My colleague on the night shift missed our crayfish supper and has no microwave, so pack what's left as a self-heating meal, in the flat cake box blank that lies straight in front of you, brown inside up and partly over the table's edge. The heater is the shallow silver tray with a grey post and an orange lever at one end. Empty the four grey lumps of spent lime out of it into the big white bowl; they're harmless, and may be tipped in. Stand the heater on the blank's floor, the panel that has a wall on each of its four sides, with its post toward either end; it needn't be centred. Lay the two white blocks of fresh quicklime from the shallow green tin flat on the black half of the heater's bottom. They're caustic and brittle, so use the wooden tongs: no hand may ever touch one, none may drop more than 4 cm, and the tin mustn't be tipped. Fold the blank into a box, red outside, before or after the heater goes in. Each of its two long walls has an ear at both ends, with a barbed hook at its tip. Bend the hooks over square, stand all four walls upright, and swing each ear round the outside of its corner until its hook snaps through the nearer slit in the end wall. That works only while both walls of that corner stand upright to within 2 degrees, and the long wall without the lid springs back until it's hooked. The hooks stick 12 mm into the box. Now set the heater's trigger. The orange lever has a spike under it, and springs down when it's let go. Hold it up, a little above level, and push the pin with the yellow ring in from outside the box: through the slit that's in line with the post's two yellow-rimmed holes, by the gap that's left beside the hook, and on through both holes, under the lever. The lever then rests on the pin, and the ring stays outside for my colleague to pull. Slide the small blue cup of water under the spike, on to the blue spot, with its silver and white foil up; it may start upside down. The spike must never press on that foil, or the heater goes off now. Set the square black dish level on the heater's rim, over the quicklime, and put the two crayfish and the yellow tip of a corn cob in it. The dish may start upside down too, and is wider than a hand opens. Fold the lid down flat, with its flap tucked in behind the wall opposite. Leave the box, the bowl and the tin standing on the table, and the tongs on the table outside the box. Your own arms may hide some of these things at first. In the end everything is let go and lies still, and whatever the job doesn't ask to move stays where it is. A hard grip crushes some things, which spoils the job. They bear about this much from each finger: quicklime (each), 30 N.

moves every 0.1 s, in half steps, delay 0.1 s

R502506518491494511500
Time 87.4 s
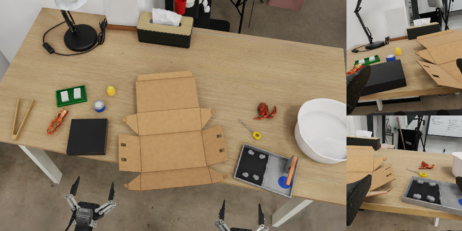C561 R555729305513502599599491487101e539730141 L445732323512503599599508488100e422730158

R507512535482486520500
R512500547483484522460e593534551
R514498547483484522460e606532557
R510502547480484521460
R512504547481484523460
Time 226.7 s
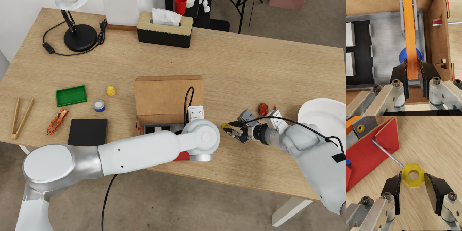C561 R550743373448570549568500573031e599644259 L519744358499593536600500505012e434664302

R484500500
R484500498
R484500498e504504498
R490500499e506504497
hold
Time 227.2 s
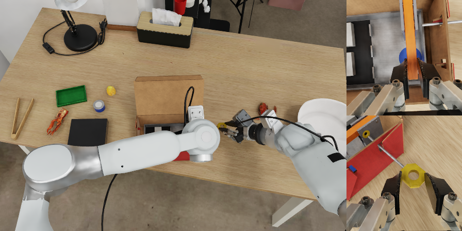C561 R546742373448570549568500573031e599643260 L519744358499593537600500505012e434664302

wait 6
R498498500
R498496500
R492496501
R486496500
R484498500
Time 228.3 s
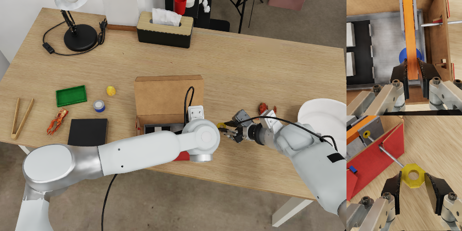C561 R546743373448570549568500573031e599644259 L519744358499593537600500505012e434664302

R482498500
R482498500
R484498498
R484498498
R484498500
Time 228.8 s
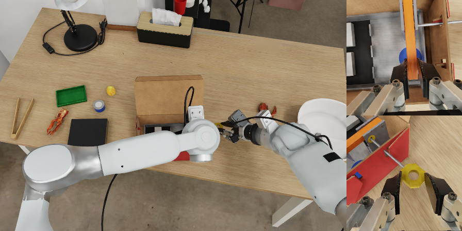C561 R543743373448570549568500573031e598643260 L519744358499593537600500505012e434664302

R484498500
R484498500
R482498498
R484498498
R484498498
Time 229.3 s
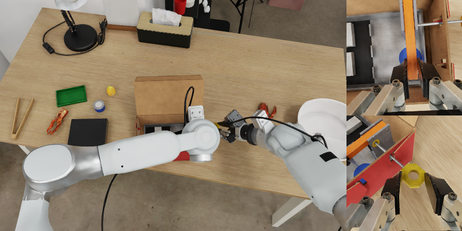C561 R540743373448570549568500573031e598643261 L519744358499593537600500505012e434664302

R484498500
R484498500
R490498499
R496498499
R496498499
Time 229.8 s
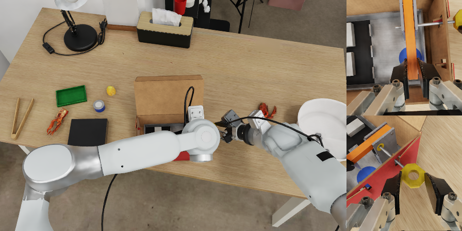C561 R537743373448570548568500573031e597643261 L519744358499593537600500505012e434664302

R496498501
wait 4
R500498500500502500514 L500504500506500499490
R500498500500502500513 L500508500512500500490
R500502498500500500512 L502510498508500501514
L503508494500500500513
L503506494498500500511
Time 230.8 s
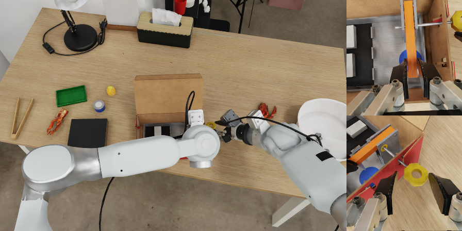C561 R537742373448570549568500573042e597642261 L519745359498591542600500505016e434664302

L501506496
L501506496
L499506496
L501506496
R516478486 L502470482
R532456470500502498500 L502434469500498500500
R541452460498510498500 L478430489506494499500e476480499
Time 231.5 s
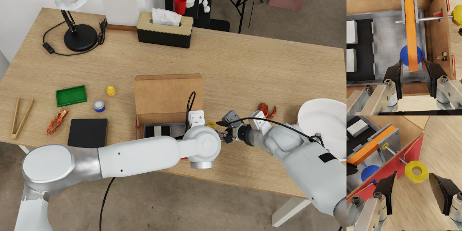C561 R539740371448570549569500573043e599641258 L519742356497591540600501506023e433664302

R537464457498514498500 L451450508510490501500e459488497
R532472452496516499500 L433470513508486501500
R532476452496516499500 L435478514506488503538
R532480450496514499500e538496437 L432484519506488503538
R534484449496514499500e538502437 L428490521508488503528
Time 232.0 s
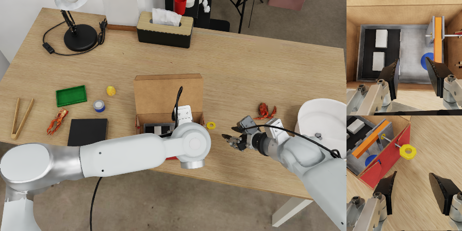C561 R550731361457572554578500563043e607634244 L506732358492589546599501516043e425659301

R518486467498508498500 L449492515506492501510
R516484468498508498500 L451494514504492501500e473476493
R531488458496514499500 L440492520506490501500e468472490
R538486451496516499500 L425488528508486503500
R520490465496508499500 L450492517506490503500
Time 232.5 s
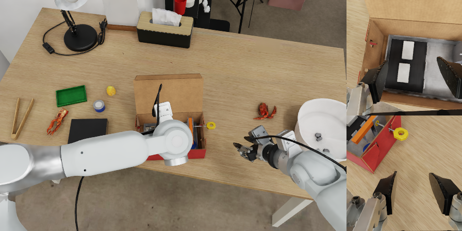C561 R558728351465574557585500553043e614634230 L491731363486586549597501525061e416656299

R520488465496508501500 L453494514504492503500
R531486458496514499500 L442494520506490501500
R536486451498516498500 L425494528508486503500e462480487
R518488465498508500500 L450496517504492501500e478474489
R504496483 L452496518504494501500
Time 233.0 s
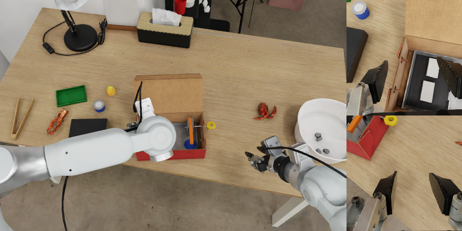C561 R565725342472576558590500544043e619635218 L477730367480583552594502534061e408654297

R499500496e490476503 L441496526506490503500
R498502496e487472508 L427500528508486503500
L452498518506490501500
L452502520504492501500
L445504529506490501500e485490492
